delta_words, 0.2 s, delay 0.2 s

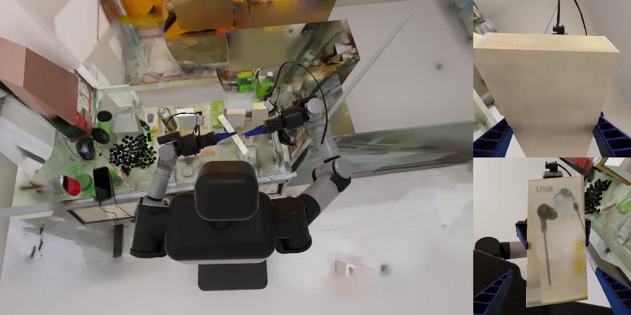R 49 927 399, -97 14 -22, 2 89 45, 102. L -4 929 408, 95 -12 30, 2 -90 -44, 84. Camera 1206, 1 95 30, 100 -1 0

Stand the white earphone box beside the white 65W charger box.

R right 28 up 1 away 9 tipaway 4 cw 11 tipright 14 open 1 L left 48 down 36 away 45 tipnear 2 ccw 18 tipleft 20 close 24
